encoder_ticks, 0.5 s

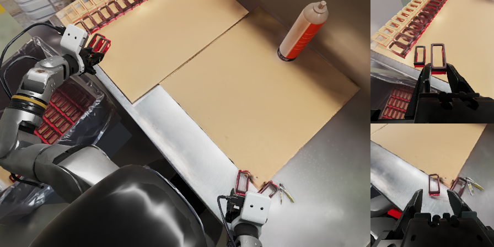R joints -38 -82 88 -51 68 2 -40, 190 -94 54, 58 38 -72, 53 -85 -1, 50. L joints 36 55 45 3 -54 36 -20, 167 453 58, 71 26 -65, 35 -94 1, 27. Camera 90 7 693, 18 19 -96, 73 -68 0
1614,1116,3053,1465,2823,2067,1593,50,2458,2670,2564,2087,1433,2456,1822,27

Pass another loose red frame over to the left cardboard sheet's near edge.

1622,1213,3060,1563,2794,2072,1601,44,2397,2653,2486,2168,1485,2385,1803,14
